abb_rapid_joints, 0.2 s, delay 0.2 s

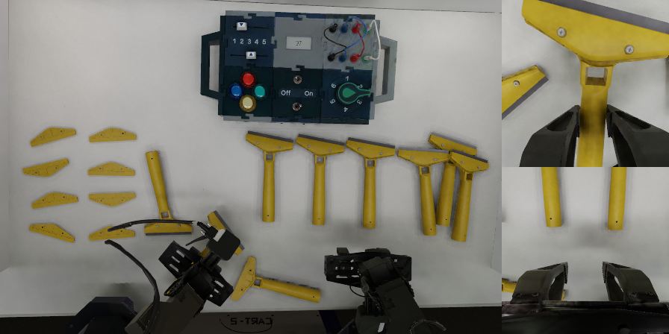R joints 21 -8 58 -1 42 -157, 192 -214 113, -1 0 -100, -2 -100 0, 44. L joints -49 9 52 0 29 -11, 162 103 66, 0 0 -100, -64 -76 0, 22. Camera 431 -9 875, -8 1 -100, 0 -100 -1
T_ROB_R: MoveAbsJ [20.9,-8.5,57.8,-1.2,41.6,-156.8], vmax, fine, tool0;
T_ROB_R: g_MoveTo 43.7;
T_ROB_L: MoveAbsJ [-48.7,9.1,51.6,0.3,29.4,-11.1], vmax, fine, tool0;
T_ROB_L: g_MoveTo 22.4;

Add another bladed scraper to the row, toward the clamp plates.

T_ROB_R: g_MoveTo 44.3;
T_ROB_L: MoveAbsJ [-48.9,8.6,51.6,0.5,29.3,-11.3], vmax, fine, tool0;
T_ROB_L: g_MoveTo 12.5;
